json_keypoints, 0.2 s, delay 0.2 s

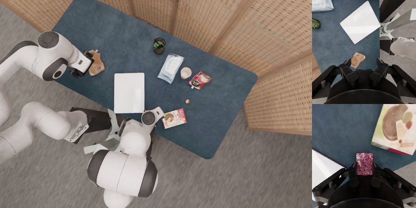R 286 -184 18, 1 0 -100, -41 -91 0, 49. L 333 248 314, 0 2 -100, -100 1 0, 85. Camera 293 -221 1186, 8 5 -99, 53 -85 0
{"right": {"points": [285.1, -183.8, 138.5, 300.8, -152.3, 18.6, 272.1, -215.2, 18.3]}, "left": {"points": [332.9, 245.7, 433.8, 280.7, 248.1, 313.7, 385.7, 247.5, 313.9]}}

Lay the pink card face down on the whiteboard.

{"right": {"points": [286.0, -183.3, 140.2, 293.5, -169.8, 20.4, 281.4, -196.2, 20.2]}}
